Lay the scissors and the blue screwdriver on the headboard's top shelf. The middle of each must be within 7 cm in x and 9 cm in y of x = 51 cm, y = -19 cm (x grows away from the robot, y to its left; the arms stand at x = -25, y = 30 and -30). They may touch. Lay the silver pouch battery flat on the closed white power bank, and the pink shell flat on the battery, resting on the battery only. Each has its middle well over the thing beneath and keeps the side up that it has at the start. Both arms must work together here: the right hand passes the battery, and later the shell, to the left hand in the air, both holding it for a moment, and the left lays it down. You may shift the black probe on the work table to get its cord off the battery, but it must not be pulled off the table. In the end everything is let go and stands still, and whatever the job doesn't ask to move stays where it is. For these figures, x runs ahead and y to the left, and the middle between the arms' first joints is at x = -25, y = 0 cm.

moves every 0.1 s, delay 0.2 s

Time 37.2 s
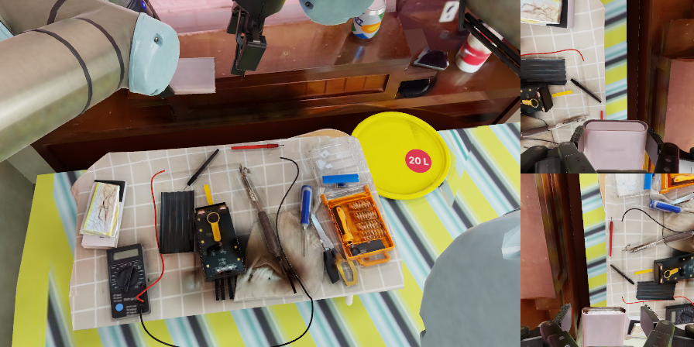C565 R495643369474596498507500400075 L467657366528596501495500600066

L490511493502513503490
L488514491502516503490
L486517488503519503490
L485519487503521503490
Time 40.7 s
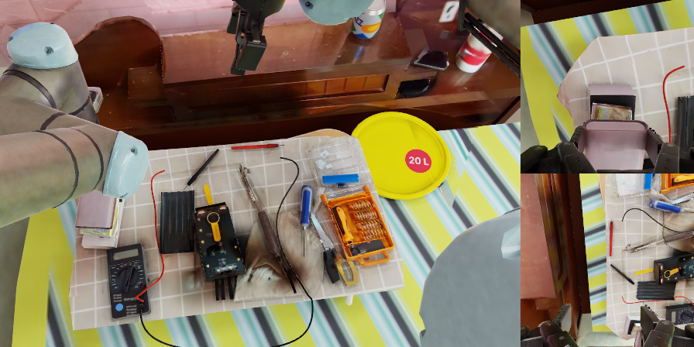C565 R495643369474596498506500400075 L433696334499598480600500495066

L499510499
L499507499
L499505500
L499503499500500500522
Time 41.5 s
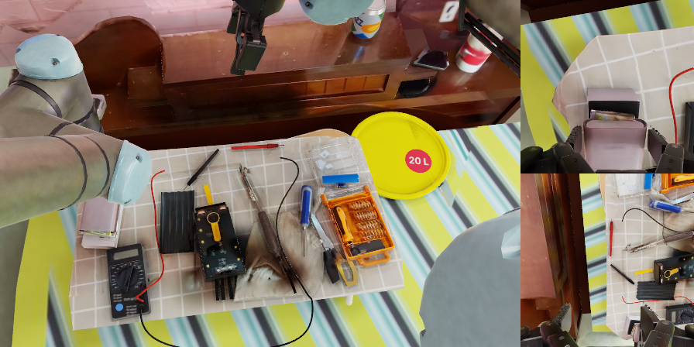C565 R495643369474596498506500400075 L432700333499598480600500495086

L499488500
L497472500
L495462501
L490451501
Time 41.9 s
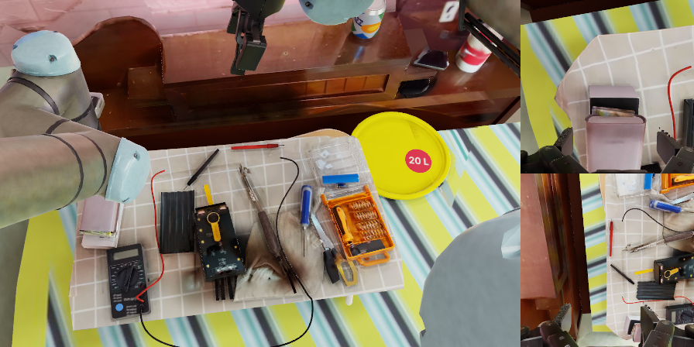C565 R495643369474596498506500400075 L432696333499598479600500495087

L487448500
L486448500
L486452500
L490466500
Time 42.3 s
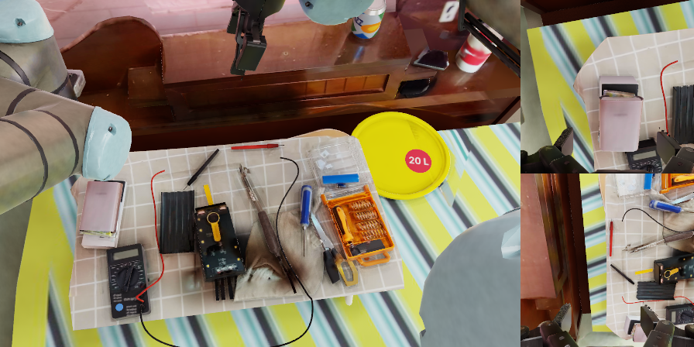C565 R495643369474596498506500400075 L428678333499598479600500495087

L493476500
L497490500
L498495501
hold
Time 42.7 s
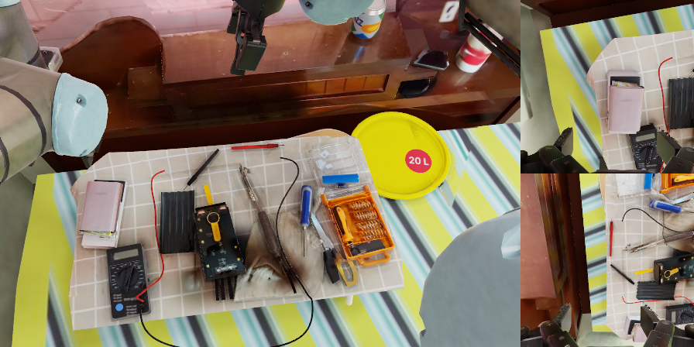C565 R495643369474596498506500400075 L425668333499598480600500495087

hold
R502502498500501499500
R508508495499505499500
R517518489498511498500
R526527482496517497500
R533535475495522495500
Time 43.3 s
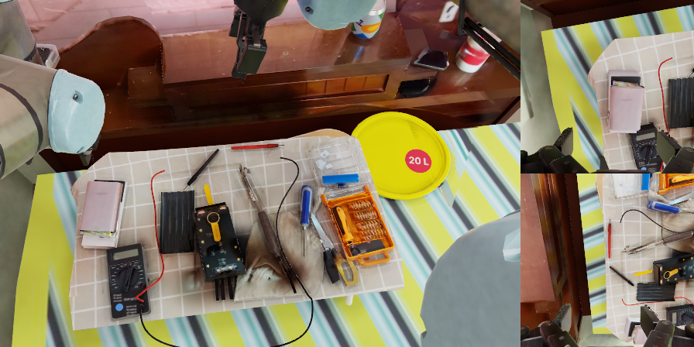C565 R498646367475597498501498400075 L425668333499598480600500495087

R538541468495527495500
R542545460495531494500
R545549452495534494500
R547549446494535493500
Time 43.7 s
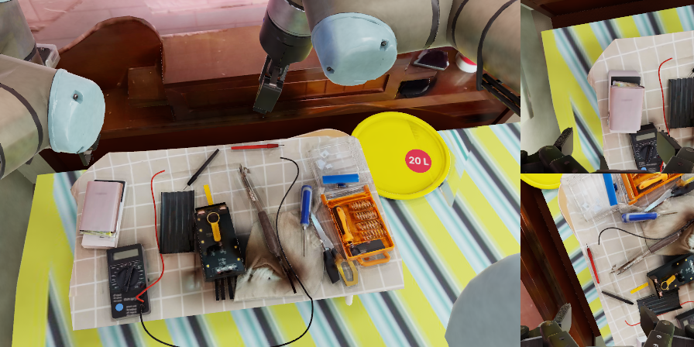C565 R513662354481598499463492407075 L425668333499598480600500495087

R546549441495536493500
R544547436495537493500
R541544433496537494500
R537540431497535494500
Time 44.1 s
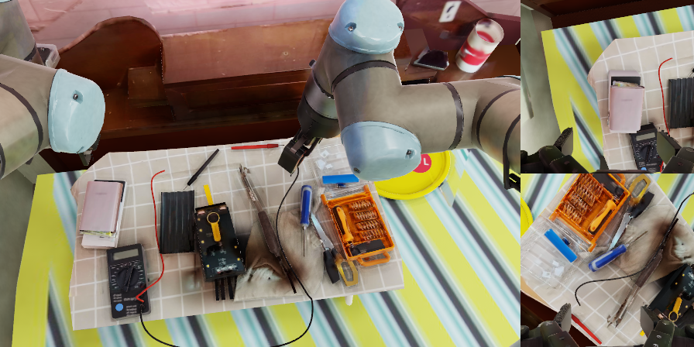C565 R529681332490599499425492434075 L425668333499598480600500495087

R533535433498533494500
R527530437498530494500
R523525443498526495500
R517519452499521496500
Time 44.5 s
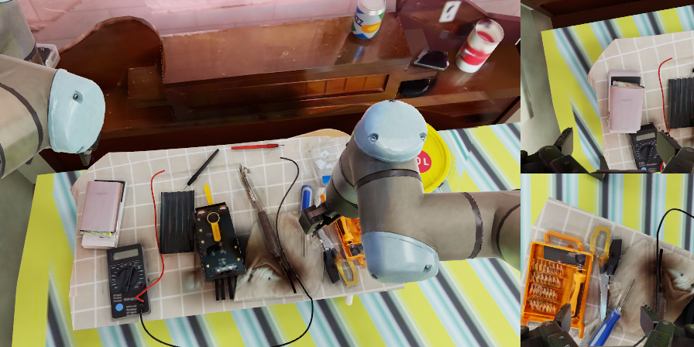C565 R540692310496600499406496466075 L425668333499598480600500495087

R513513464499516497500
R507507478500510498500
R503503491500505499500
R501501497
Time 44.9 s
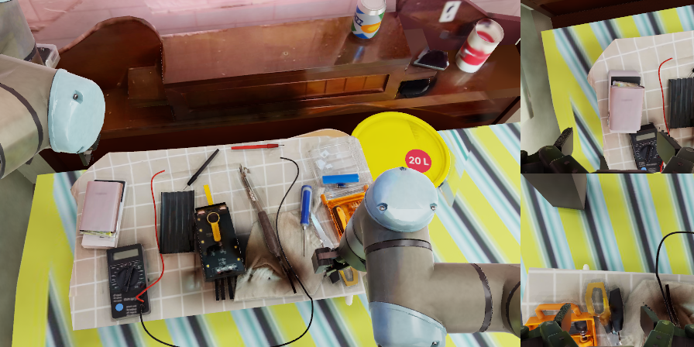C565 R545698296500600498401500488075 L425668333499598480600500495087

hold
hold
hold
hold
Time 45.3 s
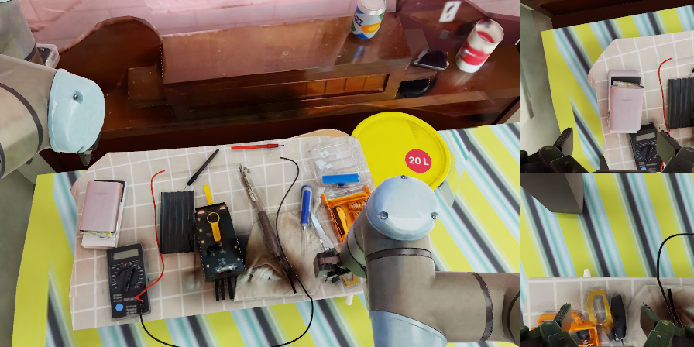C565 R545698295500600498401500489075 L425668333499598480600500495087

R500502500
R500505500
R500510500
R499512500
R499514500
R499514500
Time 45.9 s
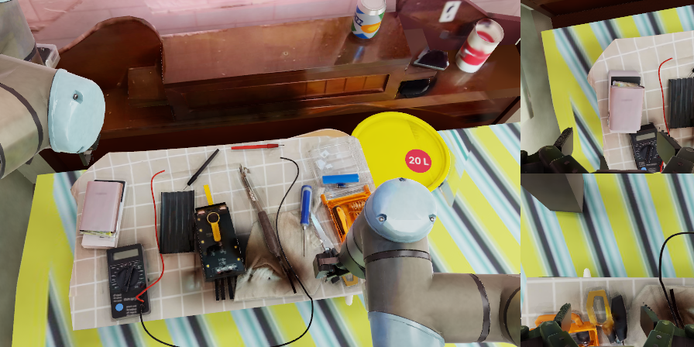C565 R545701296500600498401500489075 L425668333499598480600500495087

R500515499
R500515499
R500513499
R500512499
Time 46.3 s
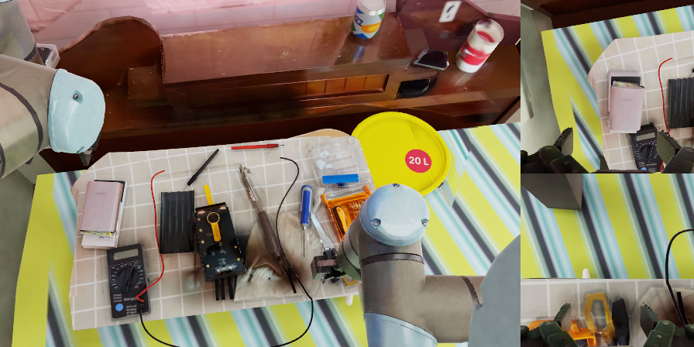C565 R545706296500600498401500489075 L425668333499598480600500495087

R500509499
R500508499
R500505500
R500504500
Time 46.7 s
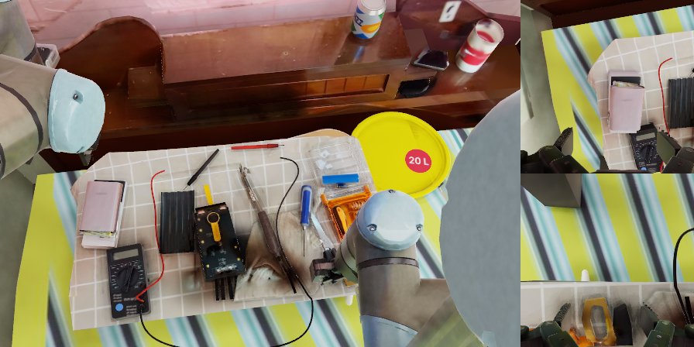C565 R545710296500600498401500489075 L425668333499598480600500495087

R500502500499500500460
R500501499499500500460
R500500500500500500460
R500500500501500500460
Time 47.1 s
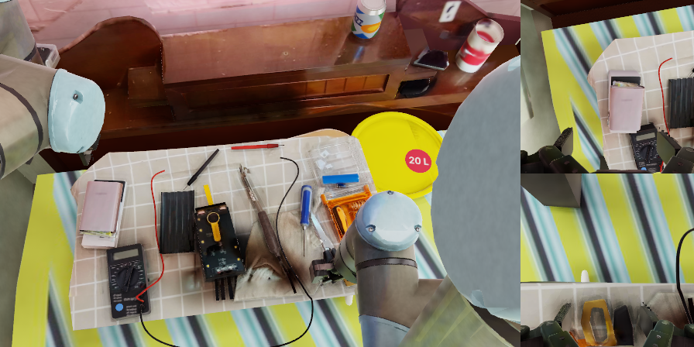C565 R545711295500600497401500489057 L425668333499598480600500495087

R500500500500500500460
R500500499499500500460
R500498500500500500460
R500496499
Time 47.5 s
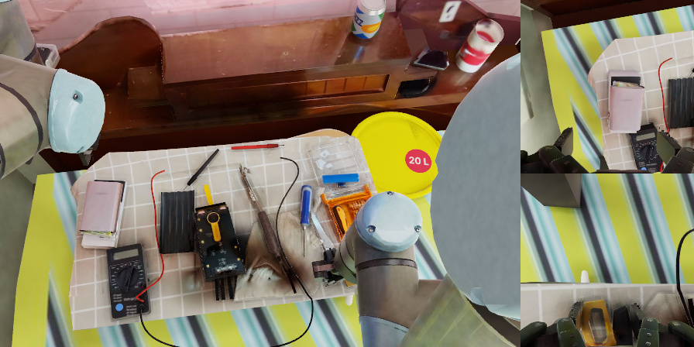C565 R545711295500600497401500489054 L425668333499598480600500495087

R500484499
R500473499
R500461507
R499457513
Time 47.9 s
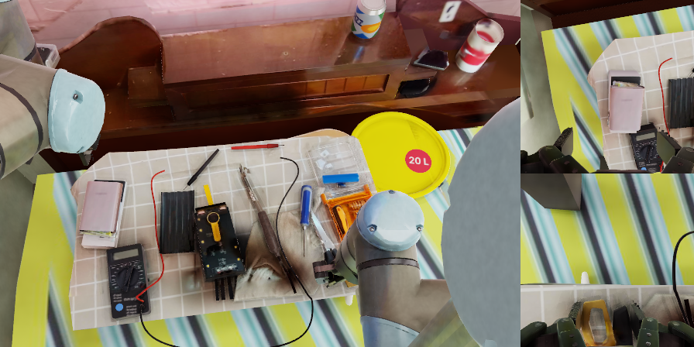C565 R545704295500600498401500489054 L425668333499598480600500495087

R499464514
R499475511
R500490505
R500495503
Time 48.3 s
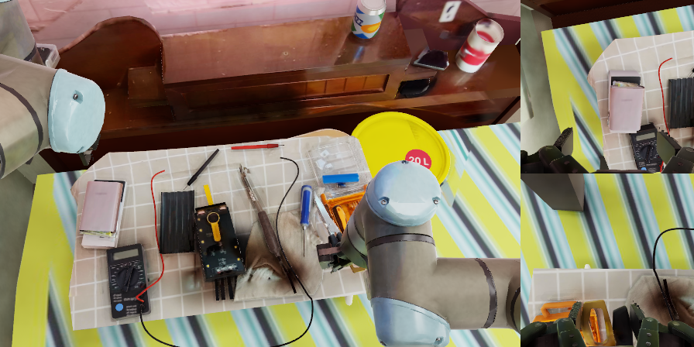C565 R544693299500600498401500489054 L425668333499598480600500495087

hold
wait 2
R499499504
R499497513500503500490
R498493527500506500490
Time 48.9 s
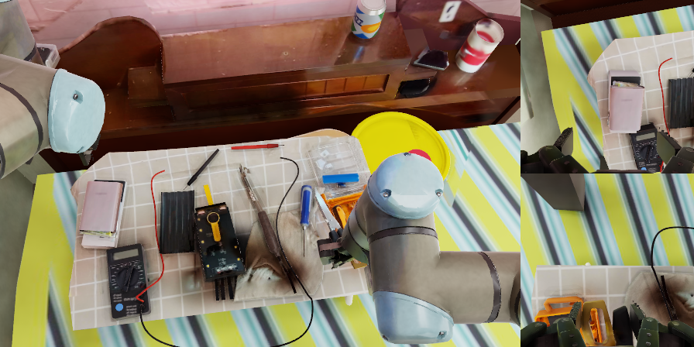C565 R544692300500600498401500489054 L425668333499598480600500495087

R496490541500510500490
R494487554500513500490
R492487565500516500490
R490487574500518500490
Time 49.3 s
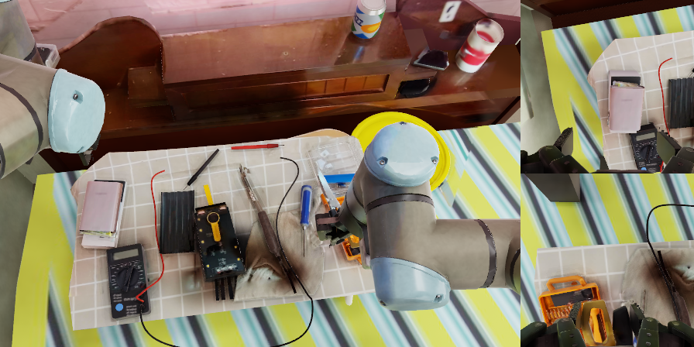C565 R543688316500600498400500503054 L425668333499598480600500495087

R487490582500520500490
R485493586500522500490
R483497590500523500490
R480501591500523501490
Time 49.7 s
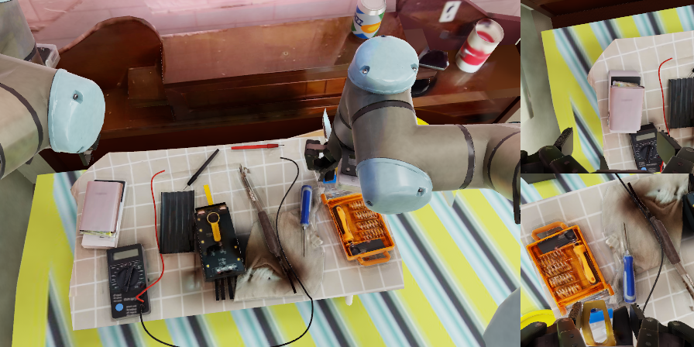C565 R539684342500600499403500525054 L425668333499598480600500495087

R477506590500523501490
R475511588499524501490
R475515582499523500490
R475518577499522500490
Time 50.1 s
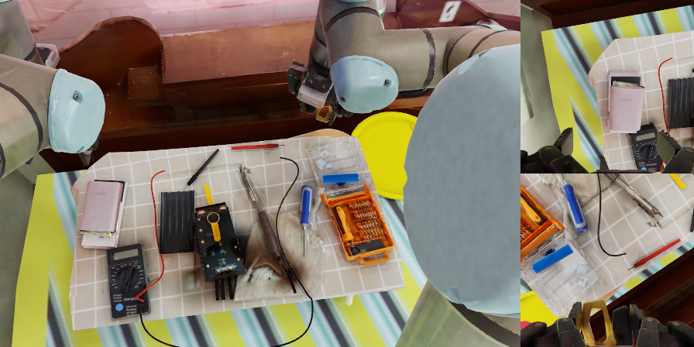C565 R531685376499600499415499552054 L425668333499598480600500495087

R474521569500521500490
R475522561500520500490
R477523552499518500490
R480521543499515500490
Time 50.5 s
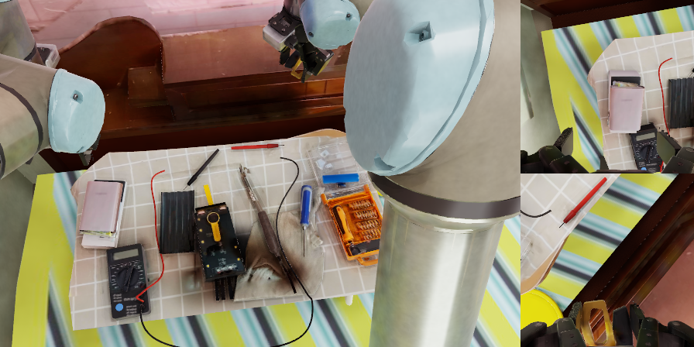C565 R522692402499600499432500574054 L425668333499598480600500495087

R483519533499512500490
R486515523500509500490
R492510513500506500490
R496505505
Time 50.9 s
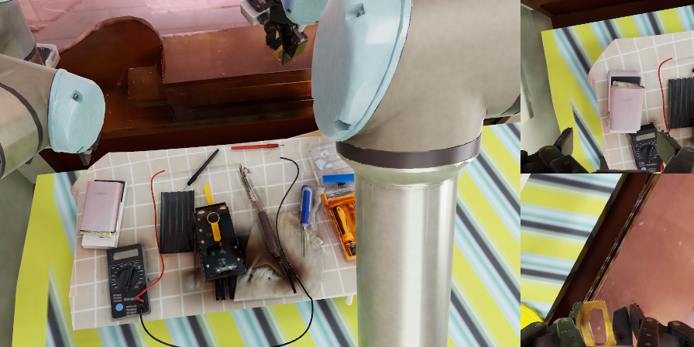C565 R516698416499600499446500584054 L425668333499598480600500495087

R499502501
hold
R499502500
hold
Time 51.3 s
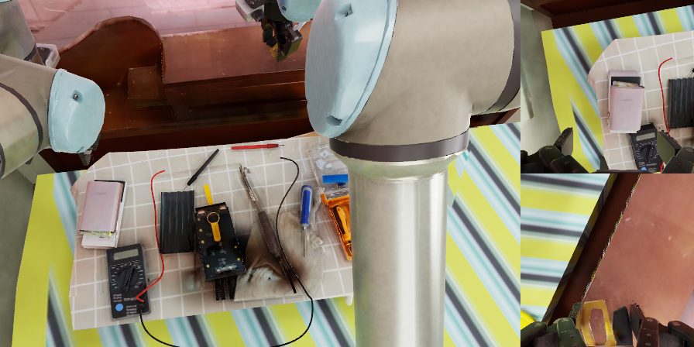C565 R515699418499600499448500585054 L425668333499598480600500495087

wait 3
R500503500
R500505500
R500510500
R500513500
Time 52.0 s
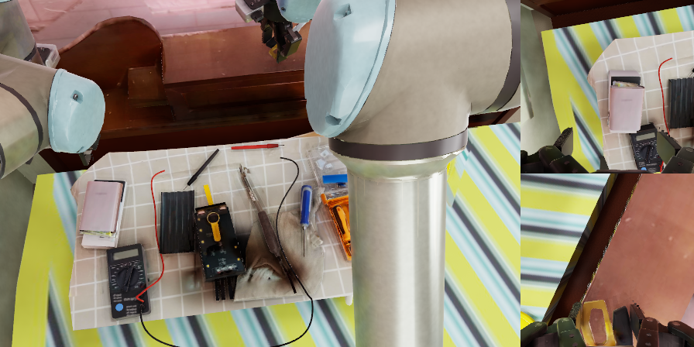C565 R515700418498600499448500585054 L425668333499598480600500495087

R500515499
R500514499
R500512499
R500509499
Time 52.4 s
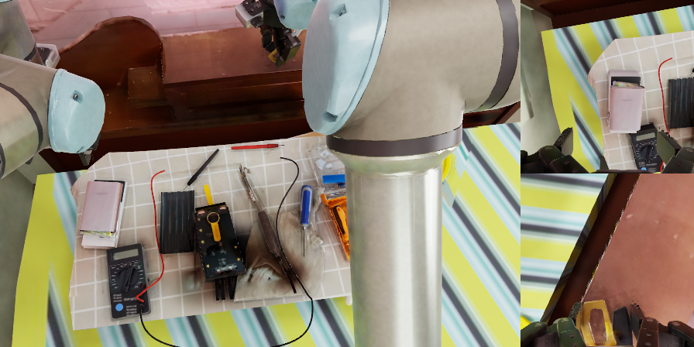C565 R515705418498600499448500585054 L425668333499598480600500495087

R500506499
R500505499
R500503500500500500514
R500501499500500500514
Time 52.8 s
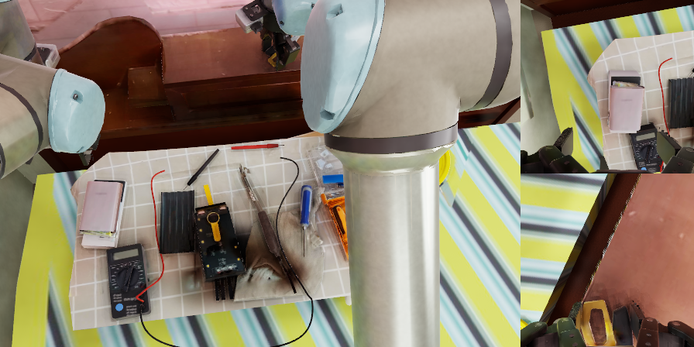C565 R515707418498600499448500585054 L425668333499598480600500495087

R500500499500500500514
R500500499500500500509
R500495500
R500490500
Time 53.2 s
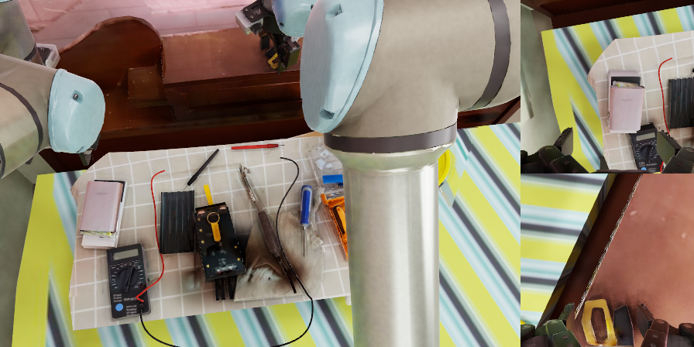C565 R515708418498600499448500585068 L425668333499598480600500495087

R501478495
R501469492
R501465485
R501467483
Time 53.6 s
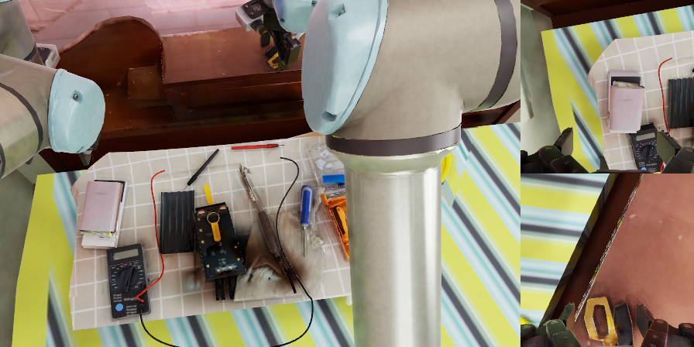C565 R515702416498600499448500585068 L425668333499598480600500495087

R501475484500500500473
R501482489500500500473
R500492494500500500474
R500495497500500500490
